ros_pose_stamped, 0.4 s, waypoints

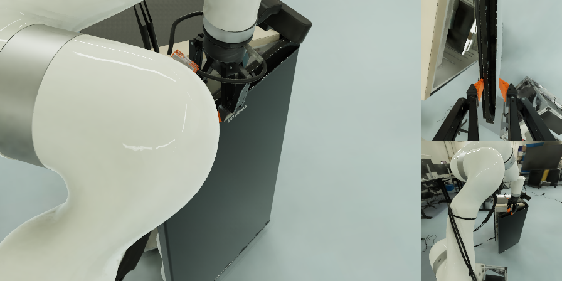R 576 -315 826, 14 10 -98, -81 -56 -18, 42. Camera -99 -153 1550, 63 -15 -76, -24 -97 0
pose: {position: {x: 0.5762, y: -0.3151, z: 0.8257}, orientation: {x: -0.882, y: 0.463, z: -0.039, w: 0.080}}
gripper: {position: 0.0423}

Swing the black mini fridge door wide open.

pose: {position: {x: 0.5320, y: -0.3557, z: 0.8283}, orientation: {x: -0.926, y: 0.376, z: -0.013, w: 0.034}}
gripper: {position: 0.0408}
